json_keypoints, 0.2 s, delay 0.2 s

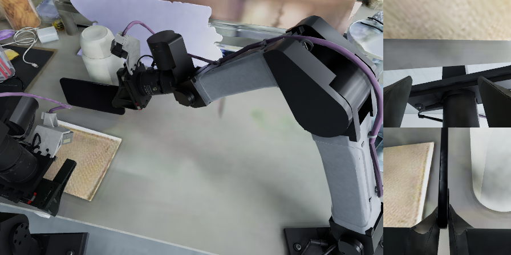R 332 165 77, 17 93 -32, 94 -25 -23, 9. L 96 305 36, 4 -2 -100, -33 -94 1, 87. Camera -84 0 556, 57 -3 -82, -3 -100 2
{"right": {"points": [312.3, 53.3, 114.8, 318.9, 168.8, 79.9, 345.8, 161.7, 73.3]}, "left": {"points": [91.1, 307.3, 155.6, 78.2, 254.3, 36.1, 113.2, 355.4, 35.4]}}

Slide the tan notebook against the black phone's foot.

{"right": {"points": [324.5, 49.7, 97.7, 331.5, 165.6, 66.0, 349.8, 161.0, 59.4]}, "left": {"points": [114.0, 302.5, 139.7, 100.1, 249.3, 20.4, 135.2, 350.4, 19.3]}}
